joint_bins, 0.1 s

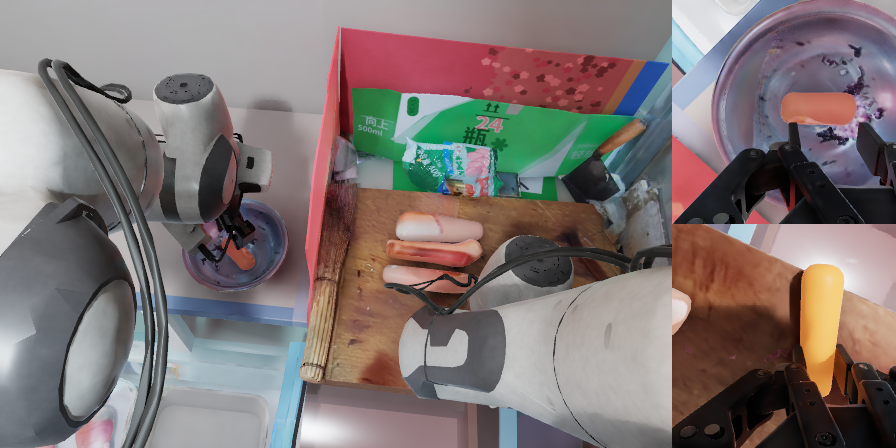R joints 43 10 -29 -155 15 163 -27, 393 -167 55, 0 0 -100, -44 90 1, 25. L joints -14 18 14 -130 -9 147 44, 538 251 94, -1 1 -100, 63 78 0, 47. Camera 112 0 882, 51 8 -85, 16 -99 0

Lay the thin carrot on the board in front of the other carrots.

128 127 127 128 126 127 129 0 128 128 128 128 128 128 128 138
